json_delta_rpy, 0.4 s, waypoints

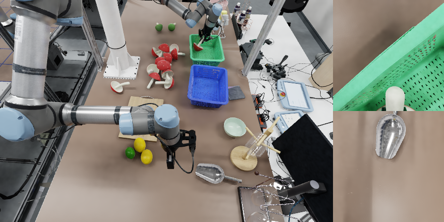R 435 -834 237, 10 -6 -99, -1 -100 5, 88. L 650 286 86, -20 16 -97, 75 -61 -25, 23. Camera 420 -1130 1011, -3 57 -82, 100 6 1

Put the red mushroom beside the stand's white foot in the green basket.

{"left": {"position": {"x": -7.8, "y": 3.3, "z": 45.2}, "rotation": {"roll": 0.0, "pitch": 0.5, "yaw": 0.0}, "grip": 0.59}}
